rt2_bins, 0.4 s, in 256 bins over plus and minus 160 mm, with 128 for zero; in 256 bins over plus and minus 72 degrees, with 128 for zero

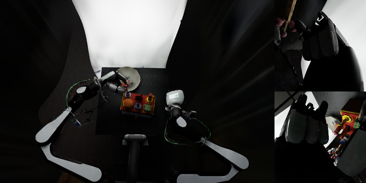R 376 -208 189, 12 18 -98, -99 6 -11, 67, tips 39 117 70, 42 27 81, 23 76 1, 39 72 -12, 53 71 -25. L 461 81 231, -26 -93 25, 93 -31 -21, 33, tips 33 -101 76, 36 -46 84, 15 -76 10, 30 -76 -4, 44 -76 -15. Camera 64 6 1184, 37 0 -93, 3 -100 1

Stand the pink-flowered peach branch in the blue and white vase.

0 128 128 128 128 128 128 60 128 128 128 128 128 128 128 128 128 128 128 128 128 128 128 128 127 120 128 128 128 255 128 128 128 128 128 128 128 128 128 128 128 128 128 128 128
